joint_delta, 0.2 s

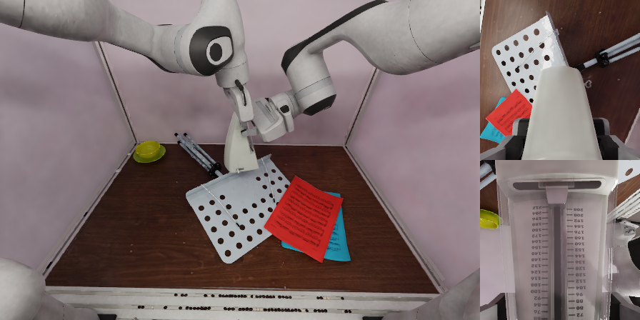R joints 29 12 -4 -118 81 110 98, 465 0 329, -25 91 -34, -96 -26 0, 61. L joints -7 6 -34 -110 -3 124 -99, 463 6 362, 5 -17 -98, 96 27 0, 52. Camera -87 4 652, 77 0 -64, 1 -100 1

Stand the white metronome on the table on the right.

R500500500500500500500490 L500500500500500500500525
